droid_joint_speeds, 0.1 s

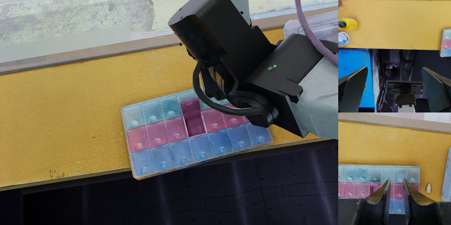R joints 39 84 55 -21 22 25, 314 -58 114, 69 9 -72, 11 -99 -1, 20. L joints 12 86 111 -86 4 11, 280 303 316, 49 3 -87, 1 -100 -3, 87. Camera 3 -7 712, 39 5 -92, -13 -99 -10

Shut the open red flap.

[0.33, 0.35, 0.22, 0.11, 0.26, 0.15, 0.76, 0.00, 0.00, 0.00, 0.00, 0.00, 0.00, 0.00]
